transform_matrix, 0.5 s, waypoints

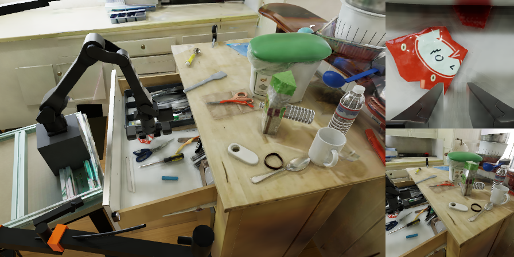R 324 -36 -166, 7 29 -95, 97 -25 -1, 17. Camera 147 -796 587, 34 66 -68, 89 -46 -1
matrix: 0.244 0.967 0.069 0.324 0.922 -0.253 0.294 -0.036 0.302 -0.008 -0.953 -0.166; gripper: 0.017

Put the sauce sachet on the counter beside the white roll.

matrix: 0.242 0.968 0.072 0.311 0.909 -0.252 0.332 -0.021 0.339 -0.015 -0.941 -0.139; gripper: 0.078
